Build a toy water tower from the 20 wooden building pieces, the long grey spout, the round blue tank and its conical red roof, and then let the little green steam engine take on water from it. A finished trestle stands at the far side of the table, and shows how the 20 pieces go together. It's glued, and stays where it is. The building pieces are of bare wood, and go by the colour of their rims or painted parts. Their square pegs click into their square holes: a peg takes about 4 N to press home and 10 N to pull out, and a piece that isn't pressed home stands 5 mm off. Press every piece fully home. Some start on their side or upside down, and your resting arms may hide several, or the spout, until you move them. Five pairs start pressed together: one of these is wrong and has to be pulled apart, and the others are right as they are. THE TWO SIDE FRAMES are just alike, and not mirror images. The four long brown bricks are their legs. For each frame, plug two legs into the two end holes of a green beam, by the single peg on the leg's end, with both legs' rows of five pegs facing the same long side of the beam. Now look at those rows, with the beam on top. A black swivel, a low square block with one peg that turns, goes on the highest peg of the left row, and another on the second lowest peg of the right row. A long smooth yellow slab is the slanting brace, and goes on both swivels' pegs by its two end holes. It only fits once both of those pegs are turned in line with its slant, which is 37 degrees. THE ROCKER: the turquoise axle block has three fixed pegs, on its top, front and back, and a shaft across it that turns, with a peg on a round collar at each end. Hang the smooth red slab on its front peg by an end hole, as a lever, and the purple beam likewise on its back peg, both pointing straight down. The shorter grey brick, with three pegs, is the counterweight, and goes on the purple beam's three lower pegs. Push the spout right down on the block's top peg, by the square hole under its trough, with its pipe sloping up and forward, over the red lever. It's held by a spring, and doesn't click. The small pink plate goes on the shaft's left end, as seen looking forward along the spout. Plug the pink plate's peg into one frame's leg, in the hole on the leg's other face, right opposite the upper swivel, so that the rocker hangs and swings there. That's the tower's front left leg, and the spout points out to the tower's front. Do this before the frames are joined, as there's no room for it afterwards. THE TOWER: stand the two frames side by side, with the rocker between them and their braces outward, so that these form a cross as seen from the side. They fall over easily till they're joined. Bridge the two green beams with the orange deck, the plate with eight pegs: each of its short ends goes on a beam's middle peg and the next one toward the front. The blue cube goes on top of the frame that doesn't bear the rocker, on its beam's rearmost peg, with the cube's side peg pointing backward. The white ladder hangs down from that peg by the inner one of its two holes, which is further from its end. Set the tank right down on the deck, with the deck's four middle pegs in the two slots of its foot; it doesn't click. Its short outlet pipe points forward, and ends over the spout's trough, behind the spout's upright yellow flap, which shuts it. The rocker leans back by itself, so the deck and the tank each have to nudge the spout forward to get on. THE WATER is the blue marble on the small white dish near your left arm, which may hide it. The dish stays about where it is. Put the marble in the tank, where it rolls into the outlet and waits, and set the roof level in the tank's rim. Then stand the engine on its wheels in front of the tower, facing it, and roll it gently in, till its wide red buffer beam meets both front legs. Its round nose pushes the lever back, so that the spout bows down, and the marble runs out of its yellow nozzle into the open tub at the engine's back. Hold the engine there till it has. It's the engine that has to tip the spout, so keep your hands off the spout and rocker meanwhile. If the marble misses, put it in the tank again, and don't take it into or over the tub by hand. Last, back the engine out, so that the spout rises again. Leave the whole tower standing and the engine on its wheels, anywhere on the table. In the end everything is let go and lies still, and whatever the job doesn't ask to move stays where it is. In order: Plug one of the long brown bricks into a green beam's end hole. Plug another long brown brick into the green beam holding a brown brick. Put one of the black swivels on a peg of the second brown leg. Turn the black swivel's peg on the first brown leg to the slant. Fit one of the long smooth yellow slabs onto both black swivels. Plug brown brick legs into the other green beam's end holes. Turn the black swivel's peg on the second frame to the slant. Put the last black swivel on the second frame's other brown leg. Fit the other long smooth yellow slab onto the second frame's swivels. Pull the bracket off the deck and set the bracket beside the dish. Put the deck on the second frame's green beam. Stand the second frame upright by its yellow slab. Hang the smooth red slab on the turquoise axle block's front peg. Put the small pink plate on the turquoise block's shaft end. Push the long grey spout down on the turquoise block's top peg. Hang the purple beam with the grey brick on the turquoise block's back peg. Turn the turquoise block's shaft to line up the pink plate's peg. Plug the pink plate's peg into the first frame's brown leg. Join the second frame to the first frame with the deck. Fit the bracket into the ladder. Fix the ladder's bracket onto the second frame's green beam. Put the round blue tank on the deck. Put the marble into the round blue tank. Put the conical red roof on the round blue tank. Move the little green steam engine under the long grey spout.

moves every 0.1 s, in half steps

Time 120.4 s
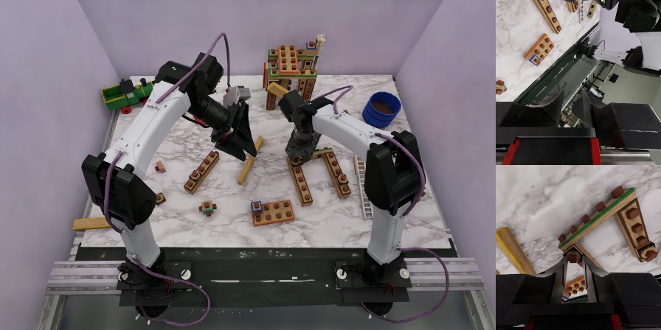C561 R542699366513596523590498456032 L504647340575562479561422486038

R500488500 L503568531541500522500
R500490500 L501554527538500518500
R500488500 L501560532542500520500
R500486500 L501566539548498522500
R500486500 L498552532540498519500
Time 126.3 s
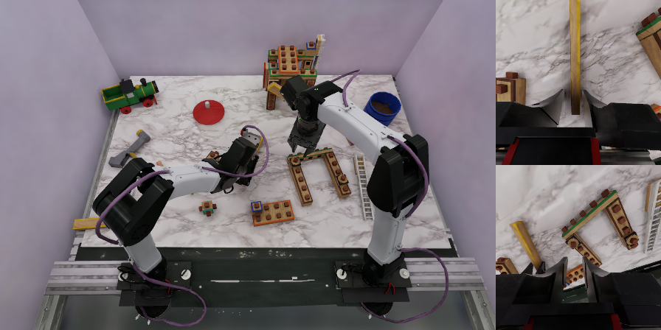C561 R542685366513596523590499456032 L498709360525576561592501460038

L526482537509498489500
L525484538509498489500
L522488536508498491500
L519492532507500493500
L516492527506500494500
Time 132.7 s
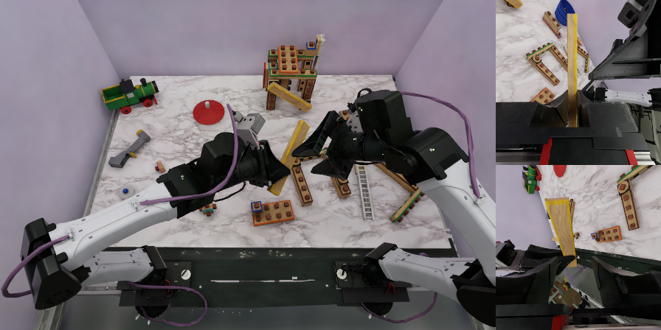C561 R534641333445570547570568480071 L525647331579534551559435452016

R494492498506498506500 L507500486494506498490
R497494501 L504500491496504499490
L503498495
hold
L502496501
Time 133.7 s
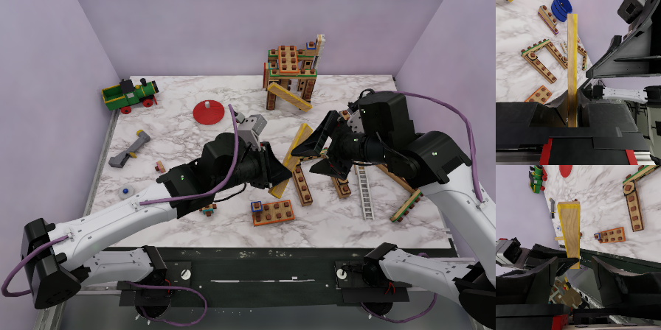C561 R533639333443566548568571483071 L526647329581535548557433452016

L501504503
L501504503
L501504503
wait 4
R491508503
R480514508499500497500
R474520514
R467520517502500497500
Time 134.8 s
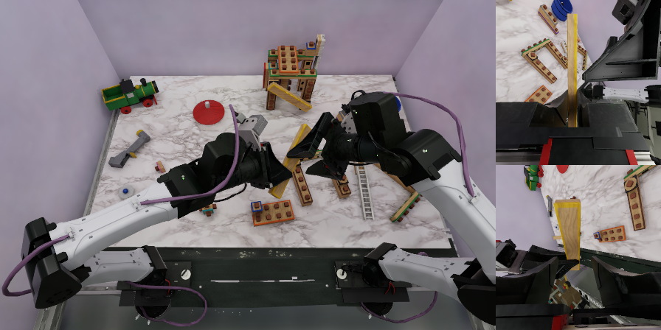C561 R531643333443569545570569482071 L526647329581535548557433452016

R477510516506502499500
R482506517507504500500
R484502516507504500500
R486504514507504500500
R486506514506504502500
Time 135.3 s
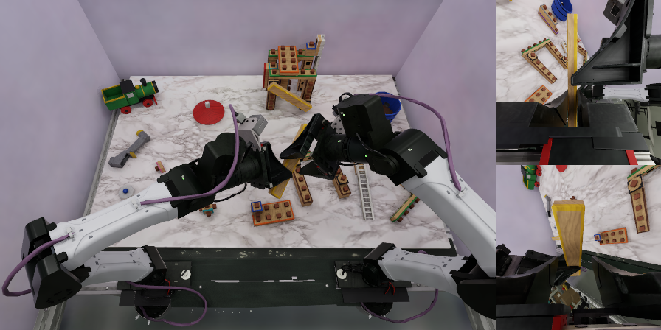C561 R527645334444569545570569482071 L526647329581535548557433452016

R486508514504504501500
R486508514504504501500
R486502514506502502500
R491500511506502502500
R494496508507502500500
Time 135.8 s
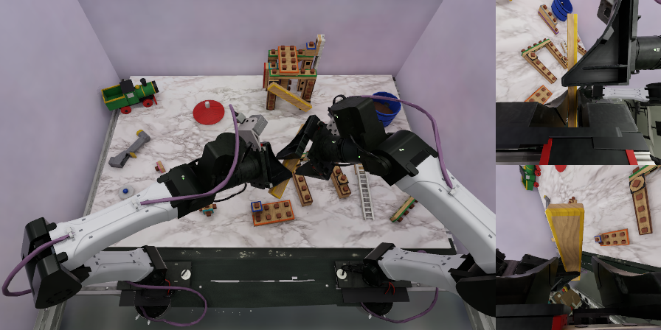C561 R526648335444569545570569482071 L526647329581535548557433452016

R496494507507502500500
R496494507504502501500
R496494507
R497494505
R498496503
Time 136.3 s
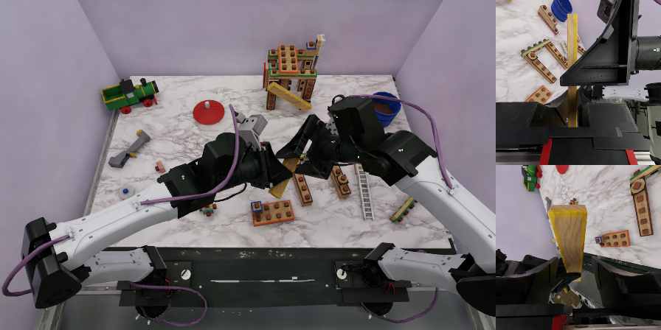C561 R525647336444568546570569483071 L526647329581535548557433452016

R498496503
hold
R499498502502500501460
R500498500502500501460
R500496500502500501460
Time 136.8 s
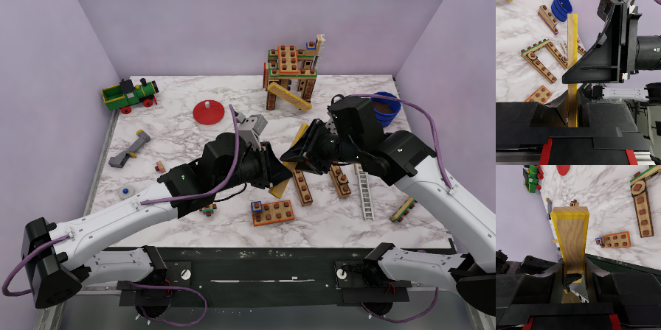C561 R525647337444568547570569483032 L526647329581534548557433452016

R501498498500500500467
R501498498500500500469
R501498498500500500469
R501498498500500500469
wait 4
L498502499500500500519
L498502499500500500519
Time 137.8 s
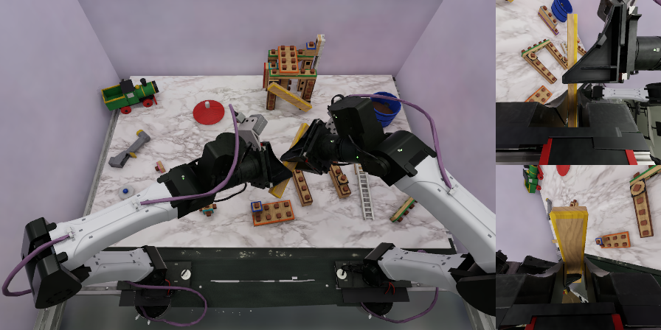C561 R525647337444568547570569483031 L526647329581534548557433452024

L498502499500500500518
hold
L498504499
hold
hold
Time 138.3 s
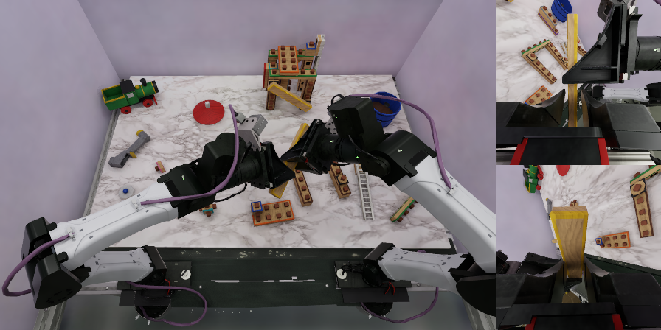C561 R525647337444568547570569483031 L526647329581534548557433452033

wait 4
R500500500 L474486492
L448472485
R499500502 L432464476
R505516511503494488490 L443474481
R513532521507486476490 L467498488498500506500
R520548528510478463490 L490522493495502511500
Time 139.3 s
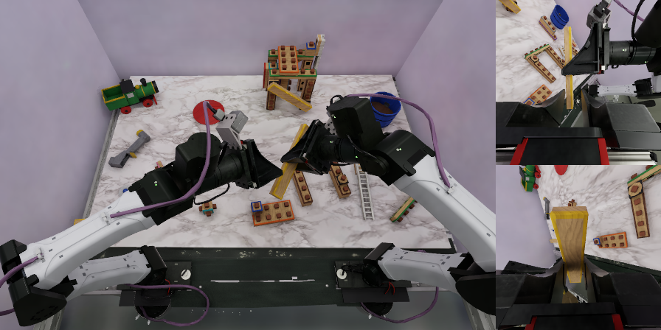C561 R525648336445569547572568484031 L518638327582529550554432451033

R523556534512472457490 L497528498494502513500
R529558536511468454490 L498524499495502511500
R534554535513466456490 L498520499496502509500
R536552533513464456490 L500512500498502506500
R537552532510462456490
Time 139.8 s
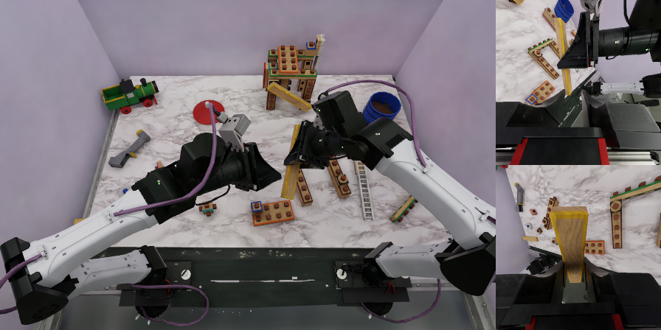C561 R529658341455579542587549501031 L517643326580535549558433453033

R539550531508460455490 L500496500
R541550532507460457490 L500492500
R543550529504458457490 L501492503
R544550527503458459490 L501492503
R546548525500456460490 L501492503
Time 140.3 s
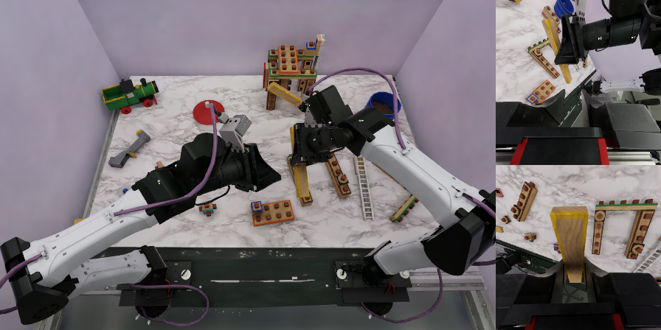C561 R535668346467588534593526524031 L517643326580535548558434452033

R547548527499454461490 L501492503
R548546525498454460490 L501492503
R548546525497452462490 L501492503
R548546522494452462490 L501492503
R551546522493452464490 L502492501
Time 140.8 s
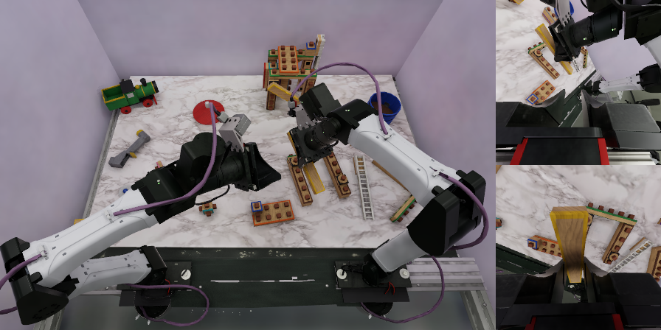C561 R542675351477594526588508548031 L517643326580535548558434452033

R552544520489452466490 L500494500
R553544518489450466490
R551542517487450470490
R552542515487448470490
R551540514483448472490
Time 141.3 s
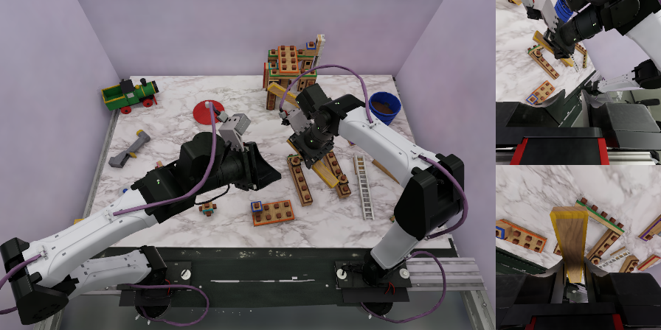C561 R548682354486597518574498567031 L517642326580535548557434452033

R551540514483448472490
R551542514479448474490
R551544510478450476490
R542534506482462481490
R533532501486470486490
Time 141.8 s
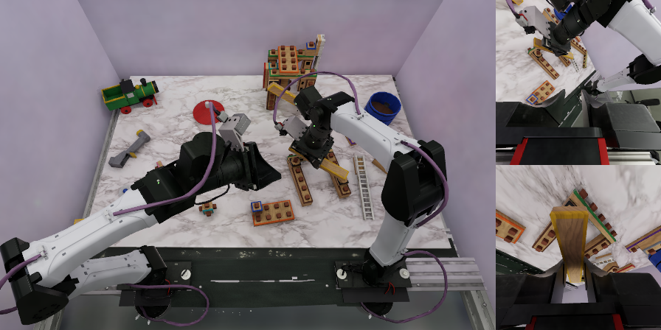C561 R555689358496600507551496586031 L517642326580535548557434452033

R524530497488478489490
R522532496488484492490
R521536494487488491490
R522540493488490492490
R522542493488492492490
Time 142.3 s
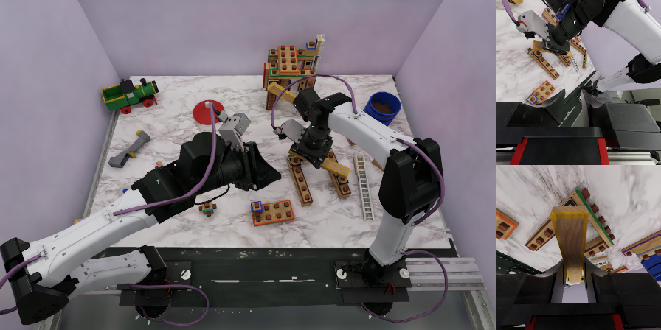C561 R556691359497600506544496589031 L517642326580535548557434452033

R522542493487492494490
R521542490487494494490
R521538490487494494490
R519534486487496494490
R519528486487496494490
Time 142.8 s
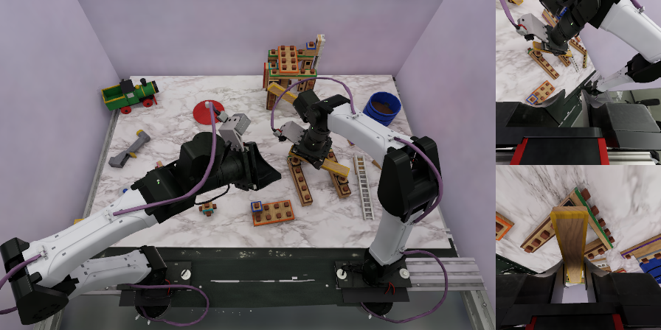C561 R556693360498600506542496591031 L517642326580535548557434452033

R519528486487498494490
R517526485487498494490
R517526485489498495490
R517522485489498495490
R513514487492498497490
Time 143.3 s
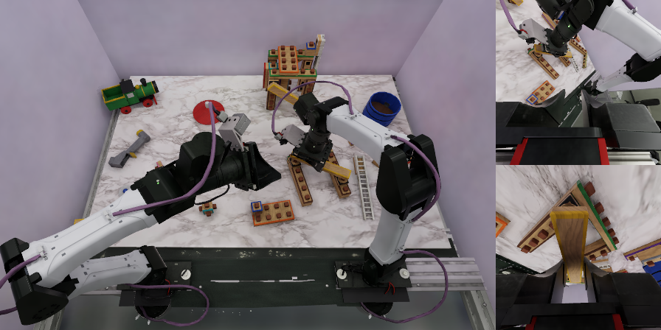C561 R558696359500600502541498591031 L517642326580534548557434452033

R504506493
R501500496
R501500496
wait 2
R497502493
R494506491
R494506491498500499490
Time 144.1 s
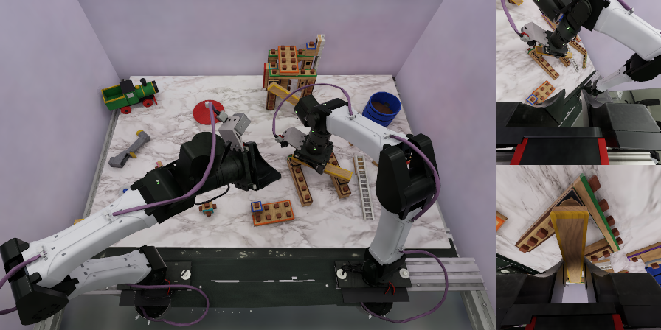C561 R559698358501600499541500591031 L517642326580534548557434452033

R495504497
R494504501
R493506503
R493510503
R493508503
R493508503
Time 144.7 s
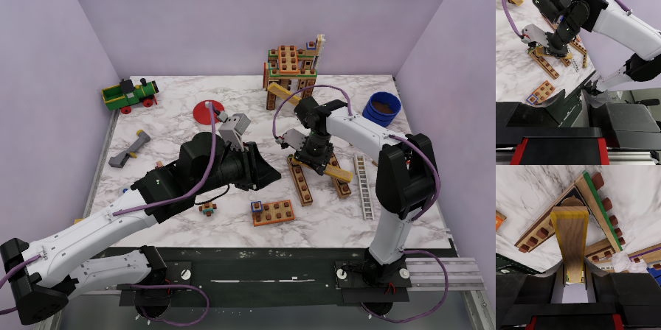C561 R560698357501600499541501591031 L517642326580534548557434452033

R493506503
R493506503
R493506503
R493506503
R493504503
R494504501
R494504501
R494504501
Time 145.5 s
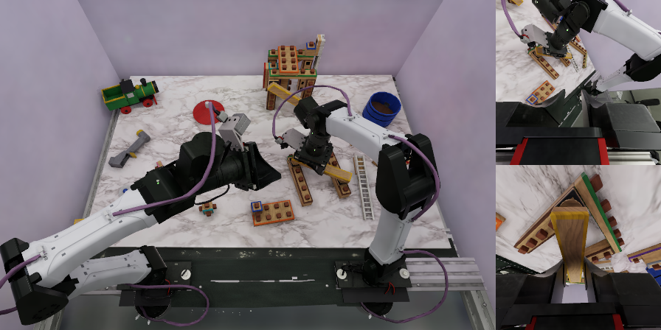C561 R559699357501600500540500591031 L517642326580534548557434452033

R496504499
R497504501
R497504501
R497504501
R497504501
R496504502
R494504506502500501490
R489504509502498504490
R485502512504498505490
R483502515503498507490
R479502517504498508490
R476502518506496509490
R474502521508496510490
R481502518504498508490
R486502514503498507490
R491502511502500504490
R497504508501500503490
R498504506
R499502504499502502490
R503504502498502499490
R503504502
R503502502
R503504502
R503504502
R503504502
R503504502
R503504502
R503504502
R484502513504498505490
R467502524509496511490
R460500531512494515490
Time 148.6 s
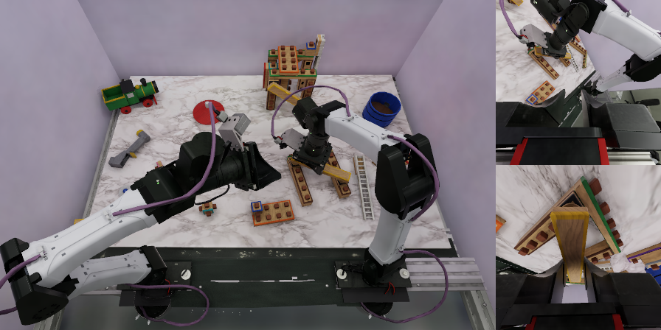C561 R558700358501600501540499592031 L517642326580534548557434452033

R455498535512494518490
R458488534514494519490
R453486541516494523490
R448484545518494524490
R442482551521492526490
R457486539516496520490
R468486529511498517490
R478488522508498513490
R484490516505500511490
R487490516504500508490
R491490511503500507490
R496490507501500506490
R501490503501502503490
R506490499497502501490
R508492496
R511492495496502499490
R509492494
R511492495
R509492494
R509492494
R509492494
R509492494
R509492494
R509492494
R502520489490502501490
R496550485484500502490
R496548485484500502490
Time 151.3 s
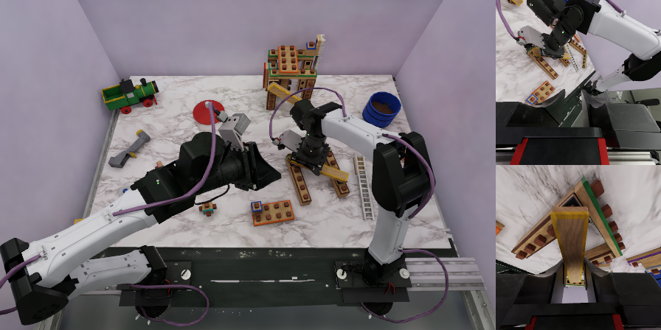C561 R558702358502600500540499592031 L517642326580534548557434452033

R496558481483500503490
R494570477479502506490
R494570477479500506490
R494568477481500504490
R494566477481500504490
R494564477482502505490
R494564477482502505490
R494564477482500505490
R497540486488500504490
R500516493493500503490
R502500497497500501490
R503484502500500500490
R503486502
R503486502
R503488499
R501492498
R501492498
R503492499
R503492499
R503492499
R503492499
R503492499
R503492499
R501492498
R501492498
R502492501
R501492503
R501492503
R501492503
R501492503
R501494503
R499494502
R499494502
R499494502
R501494503
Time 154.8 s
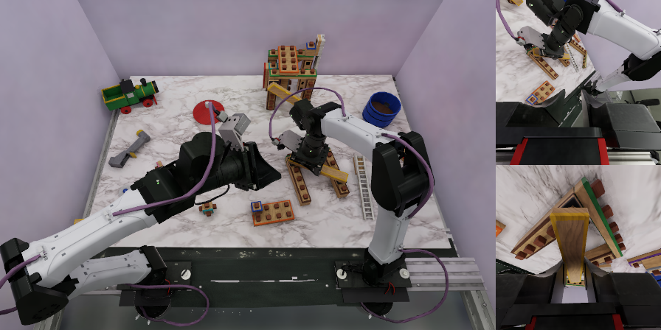C561 R557701358502600499540500592031 L517642326580534548557434452033

R501496503
R501496503
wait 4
R502498501500500500519
R502498501501500503519
R500498500501500503518
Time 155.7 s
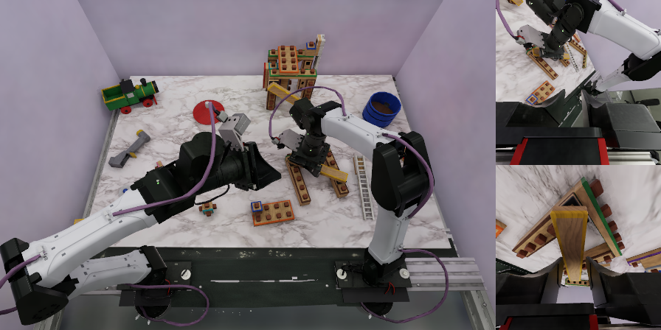C561 R557701359501600500540500592048 L517642326580534548557434452033

hold
hold
hold
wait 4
R502502497
R502504497
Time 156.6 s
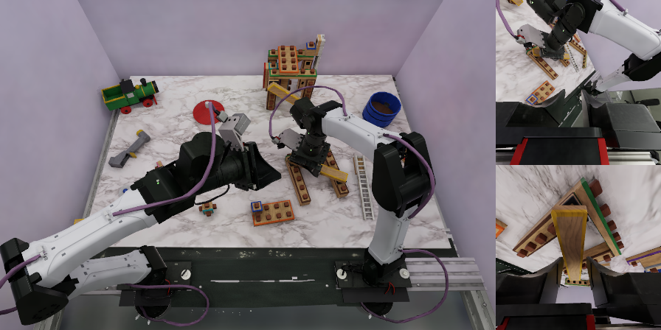C561 R557700359501600500540499592049 L517642326580534548557434452033

R502506497
R502506497
R501504498
hold
hold
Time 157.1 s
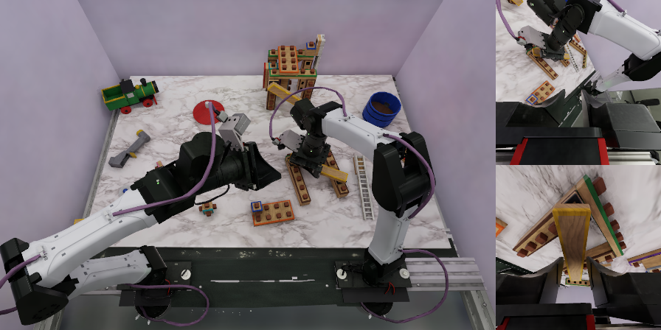C561 R557701358501600499540500592049 L517642326580534548557434452033

hold
R492474502 L488516514504498505520
R484450502 L475530527509496508520
R499430502500510500500 L463544538511496512514
R515420503501518498500 L456554538513498516500
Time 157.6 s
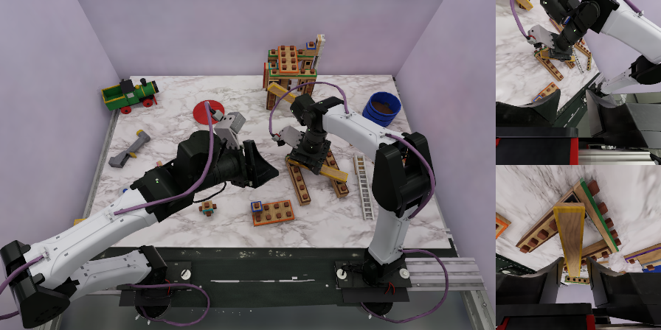C561 R557696359501600500540500592049 L513646331577536552561436453053

R547434490498534499500 L456550533515500517500
R574450479498546499500 L458546530518502517500
R587460474498554499500 L457546529518502517500
R588470465497556498500 L455546528518502517500
R580480455494554498500 L453548527517502518500
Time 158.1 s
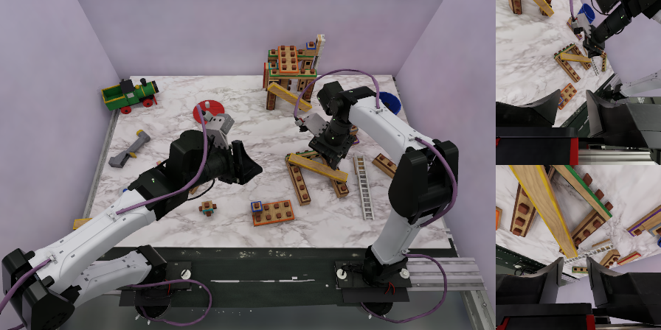C561 R571687357500600502563498578049 L504655338571540558569446451053

R574486453494554498500 L453546524517504518500
R569488450494554498500 L454546522517504518500
R568488449496556499500 L452548521515504517500
R563488448496556499500 L452548518515504517500
R560490446496556499500 L450548517515504517500
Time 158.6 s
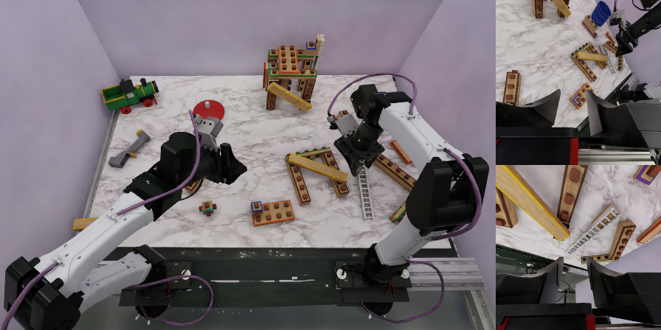C561 R586684349501600501584499554049 L494664343566543562575457450053

R554492447496554499500 L451546516514504519500
R553496446496554499500 L451546513514504519500
R548500450496556499500 L451546513514504519500
R547502454494556501500 L448550509514504519500
R544506462494556501500 L447550508514506519500
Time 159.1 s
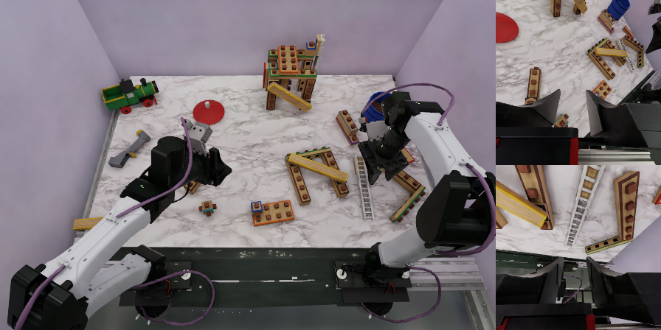C561 R597683341501600502597499523049 L483673347559545567581468450053

R542510466494556501500 L448548506514506519500
R540512472494556501500 L449546505512506518500
R540514476497554501500 L451546501512506518500
R541514482497554501500 L451546498511506519500
R542516484497556501500 L449548497511506519500
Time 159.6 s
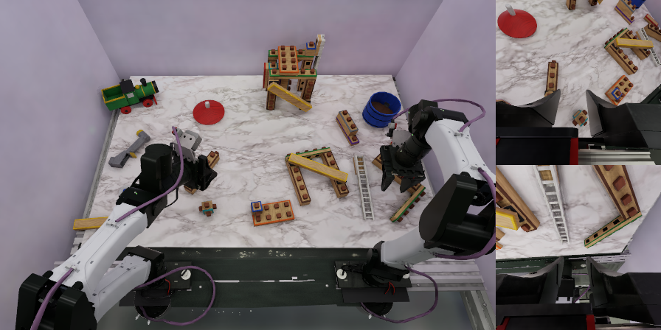C561 R607685335500600499600500491049 L472681348553548570584480450053

R544516491500556500500 L450548496511506519500
R546520492501556498500 L451548494509506518500
R545524489500556500500 L458546491509508518500
R545526489500556500500 L462540492509508516500
R545526489500556500500 L468540491509508516500
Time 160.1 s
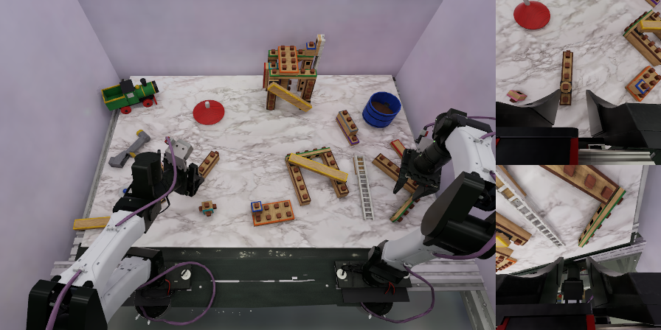C561 R615687332500600500592500461049 L463689348547550573587490451053

R545526489497554501500 L468540491507508514500
R545528487497554501500 L474542495507508514500
R543528486496552502500 L481542499507506512500
R533526491496540502500 L492534502504508508500
R518534495496528502500 L499528502502506504500
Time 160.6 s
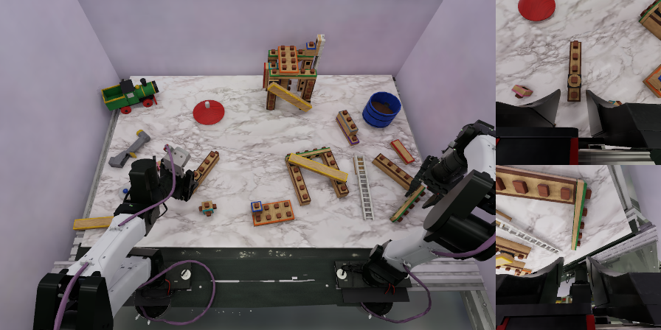C561 R624689328501600501575500434049 L457696348543551574587498451053

R507540500496520502500 L505516503503506502500
R504542498496516502500 L508514503502506501500
R506538499496514502500 L510518499
R507536500497512501500 L511520498
R506534502497512501500 L512518496
